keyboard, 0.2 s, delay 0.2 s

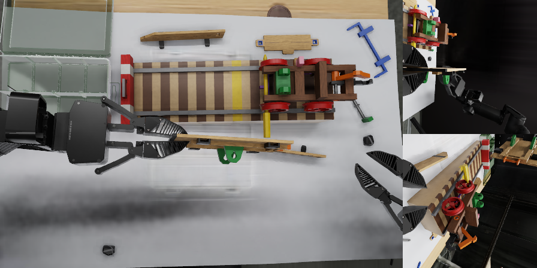R 347 587 -10, -68 30 67, 63 -23 74, 24. L 16 489 24, 100 7 -5, -4 -7 -100, 4. Camera 699, 9 99 7, 100 -9 0

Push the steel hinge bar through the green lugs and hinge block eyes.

R> d25 f14 w9 k2 e4 j2 x1 L> d7 r3 w5 i5 l1 x4
